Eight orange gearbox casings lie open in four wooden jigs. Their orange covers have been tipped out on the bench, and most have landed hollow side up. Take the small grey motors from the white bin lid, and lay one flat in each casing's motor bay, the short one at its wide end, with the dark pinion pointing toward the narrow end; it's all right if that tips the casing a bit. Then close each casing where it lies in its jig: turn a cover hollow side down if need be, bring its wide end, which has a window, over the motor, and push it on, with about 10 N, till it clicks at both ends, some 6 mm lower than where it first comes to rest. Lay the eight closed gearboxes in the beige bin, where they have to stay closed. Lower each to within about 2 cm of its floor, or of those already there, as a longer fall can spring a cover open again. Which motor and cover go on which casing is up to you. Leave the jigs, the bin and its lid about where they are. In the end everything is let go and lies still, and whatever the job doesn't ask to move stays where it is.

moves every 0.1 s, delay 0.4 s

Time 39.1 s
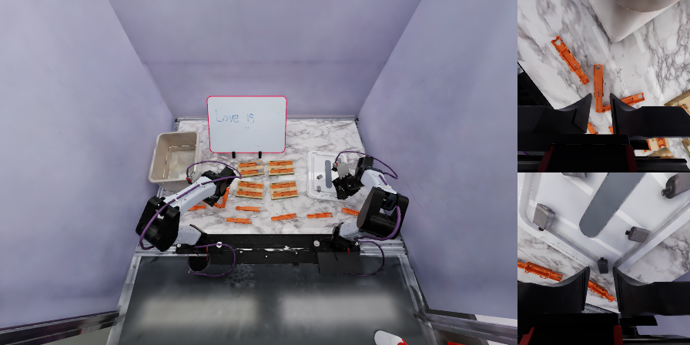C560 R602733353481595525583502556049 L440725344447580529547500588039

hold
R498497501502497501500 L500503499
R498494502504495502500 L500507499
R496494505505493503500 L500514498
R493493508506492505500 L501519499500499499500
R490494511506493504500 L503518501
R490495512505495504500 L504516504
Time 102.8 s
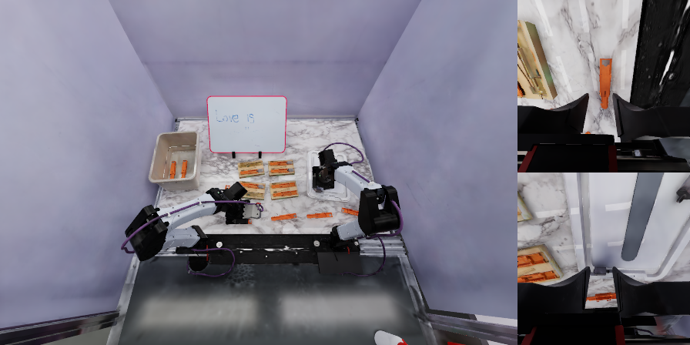C560 R575731362502594533600499496047 L476732322539592498493501400051

R501466499499511500500 L498508491496502500500
R502466499500521499500 L498506491497502500500
R504479494498538499500 L499503494
R508488491497551498500 L501501497
R508494490497560497500
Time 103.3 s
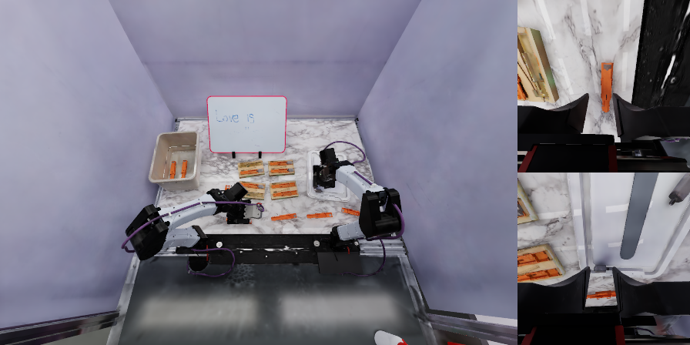C560 R575726363502594535600500495047 L477733322541591499492502400051

R509496491498566497500
R510499492497569496500
R511500491498571495500
R512500491498570494500
R511500489498569494500
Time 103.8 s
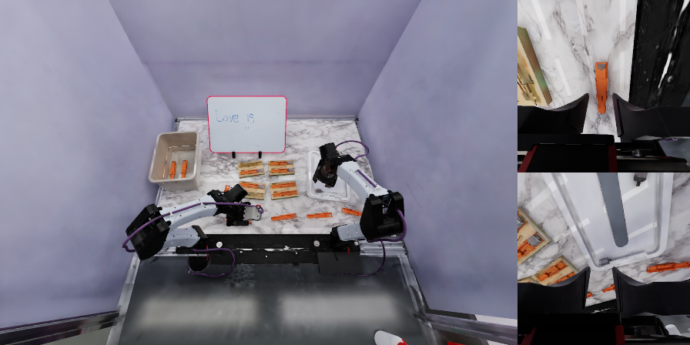C560 R575719363515593532588503453047 L477734320541591496491500400051

R510505488497558493500
R509511488497548493500
R508519488496531493500
R506525490497519493500
R505526490496510493500
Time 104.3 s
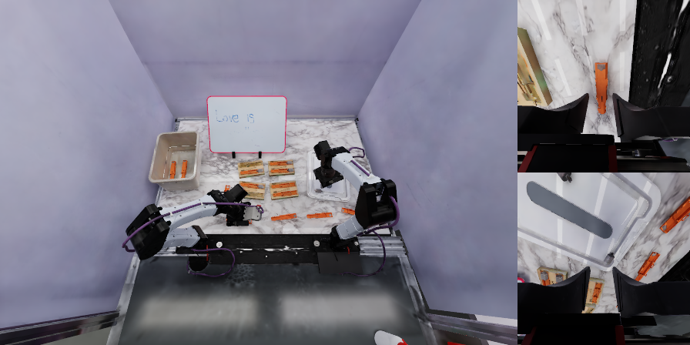C560 R576720362531594512529502404047 L477734320541591496491500400051

R504527490495506494500
R504519494496503494500
R504513495497502494500
R504508494497501494500
R505507492496501494500
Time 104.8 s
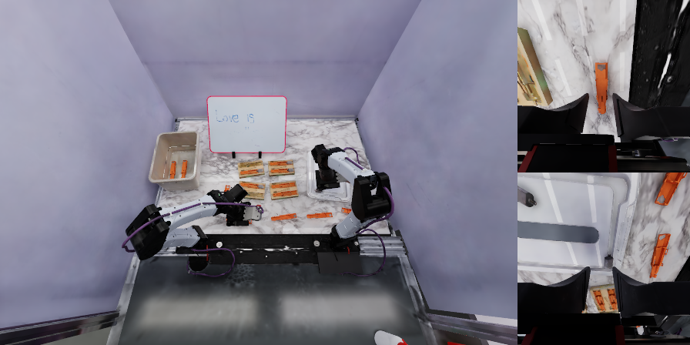C560 R576727361534594500497502400047 L477734320541591496491500400051

R506506490495500494500
R507506490494500494500
R507506490494500494500
R507506490495500494500
R506505490495500494500
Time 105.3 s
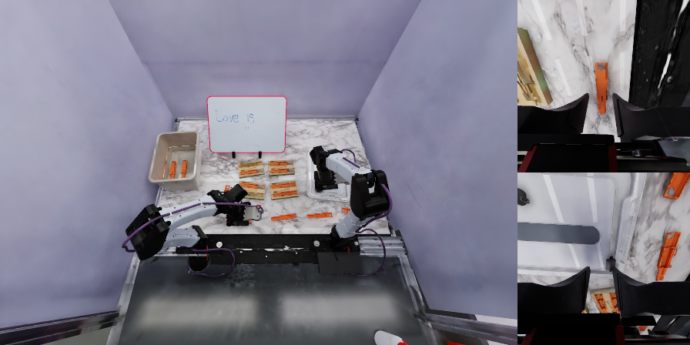C560 R575730362534594501495503400047 L477734320541591496491500400051

R506505491495500495500
R505503493496501496500
R503499496
R501497498
R500497499
R499497500
R498497501
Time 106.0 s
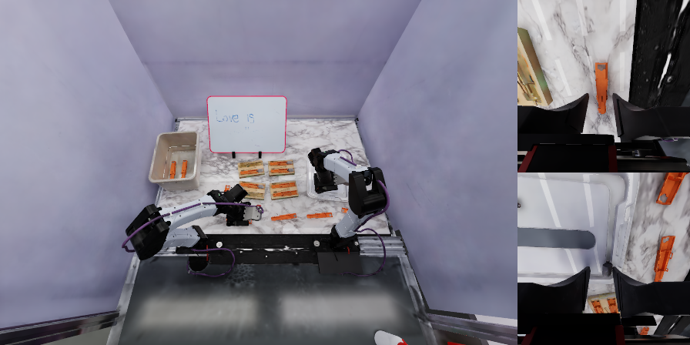C560 R577732360539592497495499400047 L477734320541591496491500400051

R498497502
R498497502
R498497503
R498497503
R498497503
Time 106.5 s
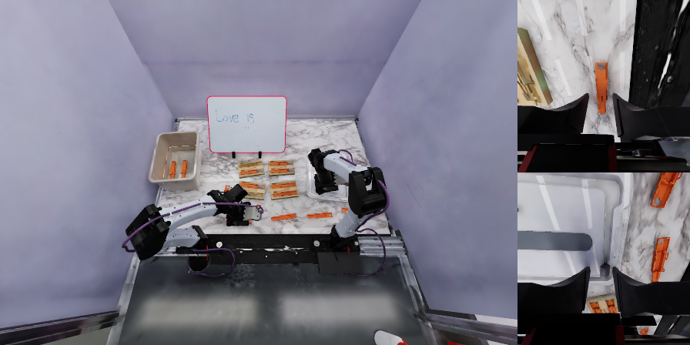C560 R577732359540591495494497400047 L477734320541591496491500400051

R498497503
R498497503
R498498503
R498498503
R499499501
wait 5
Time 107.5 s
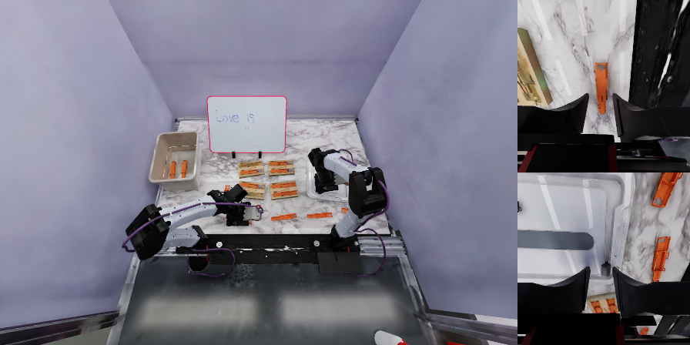C560 R577731359540592496494498400047 L477734320541591496491500400051

R499500499504500502500 L499500500500500500480
R499499498508501504500 L499500500500500500480
R498497495515503506500 L499500500500500500469
R498498492520504507500 L499500500500500500482
R498500494520504507488 L499500500499499500472
R497501499519504507488 L499500500499499500481
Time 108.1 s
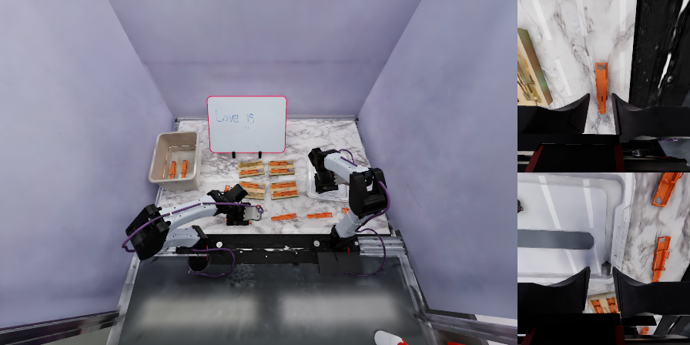C560 R577731359540592497494499400047 L477734320541591496491500400047

R497506504512504505484 L499496500499499500482
R498511505507503503492 L500491499499500500483
R498514505503502502495 L501479501
R499515502 L503469503
R500514500 L507465517
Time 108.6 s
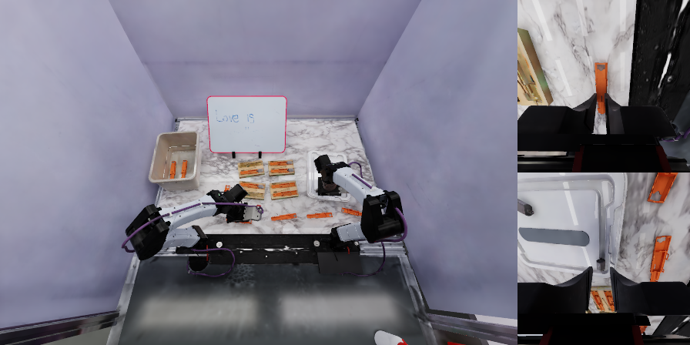C560 R577727355532593517491521403035 L477734320542591496490500400018

R500512500 L509469528
R500511499 L514478548498501501490
R501511499 L520486560497503501490
R501511498 L525489569497505500490
R501510498 L528489572497506499490
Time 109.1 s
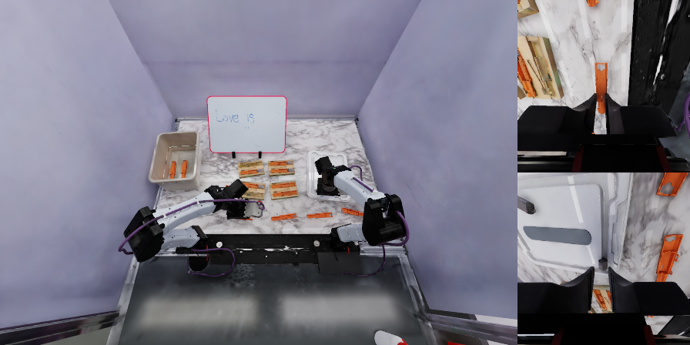C560 R576728356530593521490525404029 L479725324543590498490502400018

R501507499 L526492565497506498490
R500503501 L523497556497505498490
L513508534496504498490
L507517518496503499490
L502521504496503498490
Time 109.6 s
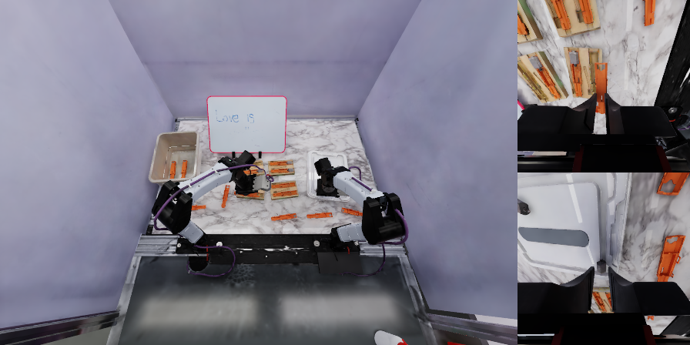C560 R576731356530593520490525404029 L487718351540592498491502400018

L502520501497502498490
L502517500497501497490
L501515499497500497490
L501512499496500498490
L501510498497500498490
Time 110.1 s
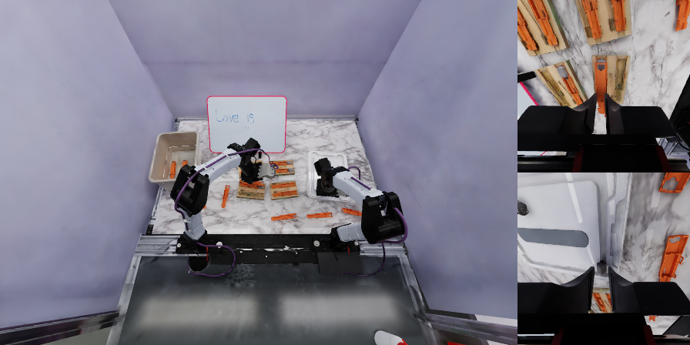C560 R576731356530593520489525404029 L491721364539592496487501401018

L502509498496500498490
L502508498497500498490
L501508497497500498490
L501507498497500498490
L500505498
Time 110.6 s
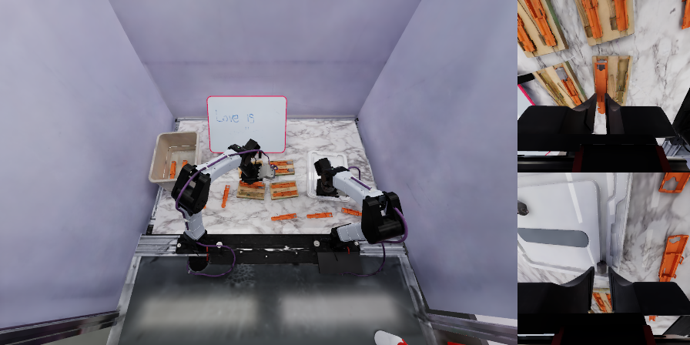C560 R576731356530593520489525404029 L491723365540592496486502401018

L501502499
hold
hold
hold
hold
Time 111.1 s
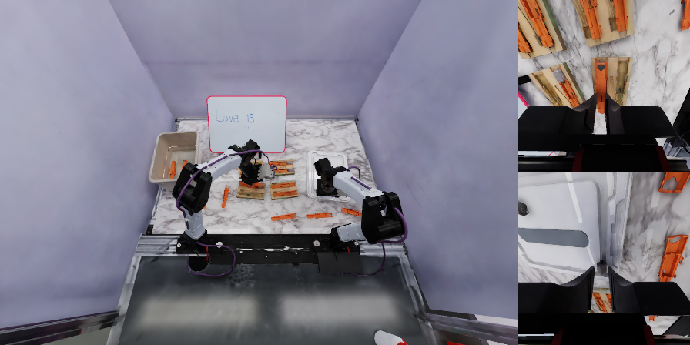C560 R576731356530593520489525404029 L492725364541591494486500401018

R500499500500500500493 L499500499
R500499500500500500493 L499501500
R500499500500500500485 L499503500501499501490
R500499501500500500489 L500503501
R500499501500500500479 L500503501
R500499501500500500481 L500502502502498502490
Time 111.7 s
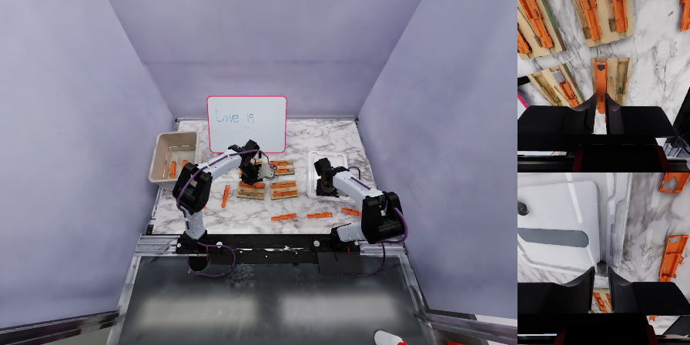C560 R576731356530593520489525404028 L492725364542591493486499401018

R500497501500500500482
R500494501500500500482
R500488501499498499490 L498500502501498502490
R500482502499496498490 L498500502501498502490
R501481505496488495490 L498500501
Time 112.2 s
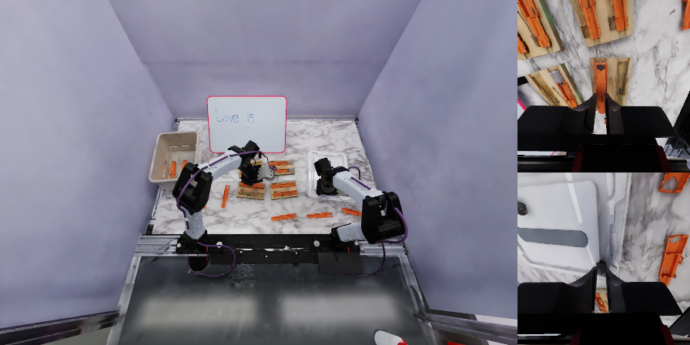C560 R576731356530593520489525404018 L492726364542591494486499401018

R502484507492479492490 L498500501
R504489509487467487490
R506495510483459483490
R508497511481453480490
R510496511481450478490
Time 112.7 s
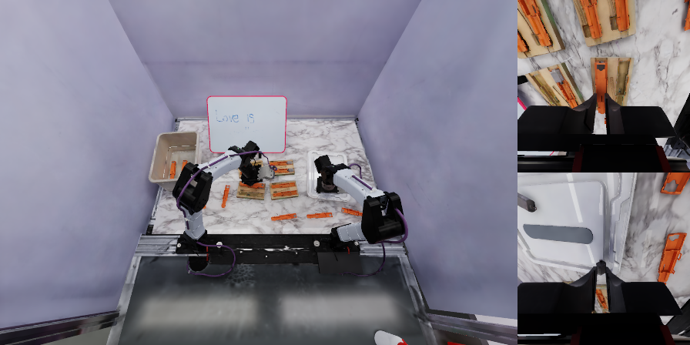C560 R576728358530593521491524403018 L492727364541591494487499401018

R510494512481448478490
R509494513481447477490
R509493514481447477490
R509493515481447477490
R510493515481447477490
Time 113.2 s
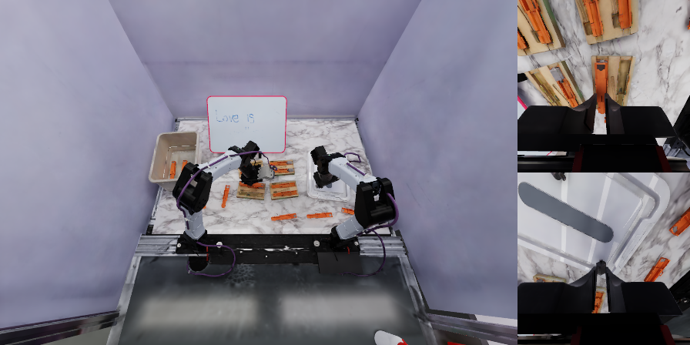C560 R576727363535592518539503408018 L491727365540591495489500401018

R510492517482447477490
R509492519482448478490
R508492522483448478490
R506494523486453481490
R505496522489459483490
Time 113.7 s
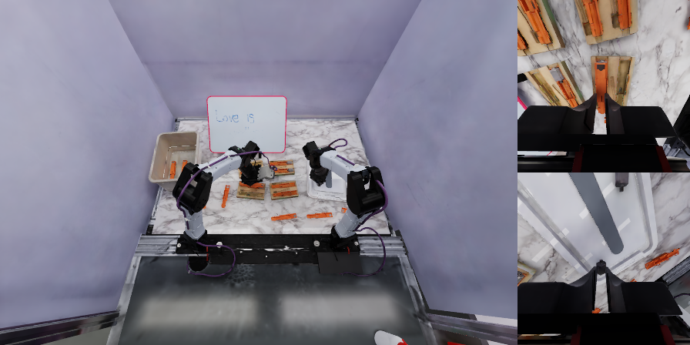C560 R577727367542589520579475444018 L491727365540591495488500401018

R504500519494470487490
R503504515497480490490
R502506511500488493490
R503507506501493494490
R503505503501495495490
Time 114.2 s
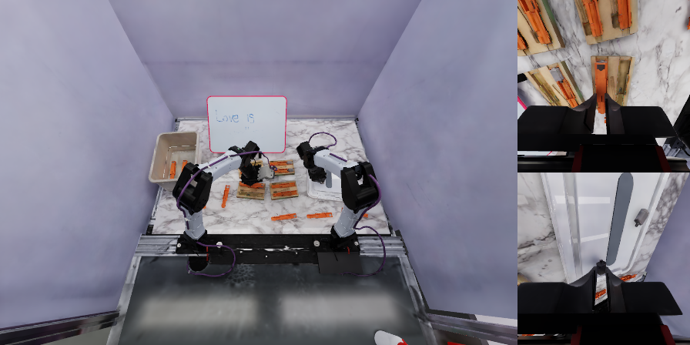C560 R578727372546585526587452506018 L491727365540591495488500401018

R502502503501497496490
R502501503502498496490
R502500502502498496490
R502500502502498496490
R502500502502498497490
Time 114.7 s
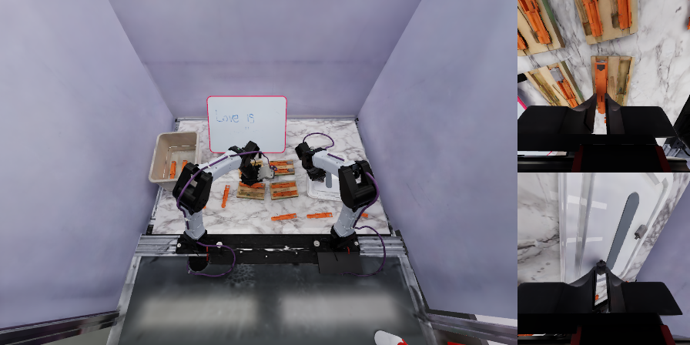C560 R579729374545584529584449518018 L491727365540591495488500401018

R501500501
hold
hold
hold
hold
